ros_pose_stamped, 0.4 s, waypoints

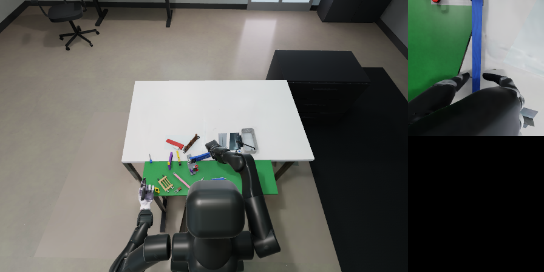R 573 -36 56, 1 -1 -100, 95 31 0, 20, tips 2 92 166, 2 133 184, -10 96 122, -27 101 119, -48 106 117. L 358 342 171, 71 -14 70, 70 29 -65, 20, tips -4 104 163, -3 145 171, 7 110 114, 24 113 115, 42 111 114. Camera -88 40 1249, 56 -3 -83, -4 -100 1
right_pose: {position: {x: 0.5728, y: -0.0361, z: 0.0558}, orientation: {x: 0.586, y: 0.810, z: -0.003, w: 0.008}}
right_gripper: {position: 0.0202}
right_thumb: {thumb_x: 0.0024, thumb_y: 0.0922, thumb_z: 0.1660}
right_index: {index_x: 0.0016, index_y: 0.1328, index_z: 0.1845}
right_middle: {middle_x: -0.0104, middle_y: 0.0959, middle_z: 0.1216}
right_ring: {ring_x: -0.0273, ring_y: 0.1012, ring_z: 0.1193}
right_little: {little_x: -0.0478, little_y: 0.1059, little_z: 0.1175}
left_pose: {position: {x: 0.3581, y: 0.3423, z: 0.1709}, orientation: {x: -0.178, y: 0.347, z: -0.567, w: 0.725}}
left_gripper: {position: 0.0200}
left_thumb: {thumb_x: -0.0044, thumb_y: 0.1039, thumb_z: 0.1631}
left_index: {index_x: -0.0030, index_y: 0.1450, index_z: 0.1713}
left_middle: {middle_x: 0.0066, middle_y: 0.1097, middle_z: 0.1142}
left_ring: {ring_x: 0.0243, ring_y: 0.1125, ring_z: 0.1154}
left_little: {little_x: 0.0423, little_y: 0.1106, little_z: 0.1136}

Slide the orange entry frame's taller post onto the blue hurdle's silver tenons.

right_pose: {position: {x: 0.5729, y: -0.0362, z: 0.0901}, orientation: {x: 0.590, y: 0.808, z: -0.002, w: 0.009}}
right_gripper: {position: 0.0261}
right_thumb: {thumb_x: 0.0025, thumb_y: 0.0926, thumb_z: 0.1659}
right_index: {index_x: 0.0016, index_y: 0.1323, index_z: 0.1844}
left_pose: {position: {x: 0.3582, y: 0.3422, z: 0.1709}, orientation: {x: -0.178, y: 0.348, z: -0.568, w: 0.725}}
left_gripper: {position: 0.0246}
left_thumb: {thumb_x: -0.0044, thumb_y: 0.1041, thumb_z: 0.1630}
left_index: {index_x: -0.0030, index_y: 0.1447, index_z: 0.1712}
